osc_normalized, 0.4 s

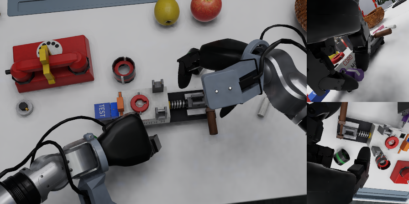R 284 -77 139, -44 27 -86, 71 69 -15, 77, tips -1 36 130, -3 125 125, -41 42 60. L 229 58 45, 36 1 -93, -4 100 -1, 18, tips 7 -71 118, 3 -103 124, -40 -49 61. Camera 54 30 776, 34 -3 -94, -8 -100 0

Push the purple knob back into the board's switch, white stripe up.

[0.000, 0.000, 0.000, 0.000, 0.000, 0.000, -0.72, 0.000, 0.000, 0.000, 0.000, 0.000, 0.000, 0.000, 0.000, 0.000, 0.007, 0.001, -0.001, 0.000, 0.000, 0.000, 1.00, 0.000, 0.000, 0.000, 0.000, 0.000, 0.000, 0.000, 0.000, 0.000]
